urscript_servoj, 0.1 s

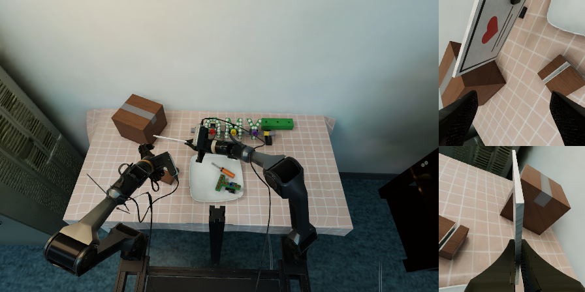R joints 38 118 -75 -64 -30 18, 379 121 155, 36 85 -37, 87 -17 47, 4. L joints -19 60 -36 23 27 32, 288 236 184, 72 -3 -70, -65 -37 -66, 79. Camera -190 -1 1019, 54 -1 -84, 1 -100 2
servoj([0.6560, 2.0548, -1.3087, -1.1213, -0.5254, 0.3176]) # right
rq_move(245) # right
servoj([-0.3361, 1.0530, -0.6210, 0.3985, 0.4676, 0.5531]) # left
rq_move(51) # left

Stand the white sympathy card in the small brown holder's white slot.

servoj([0.7256, 2.0474, -1.2259, -1.0308, -0.5700, 0.7245]) # right
rq_move(255) # right
servoj([-0.1949, 1.0482, -0.3339, 0.3697, 0.0111, 0.2335]) # left
rq_move(35) # left
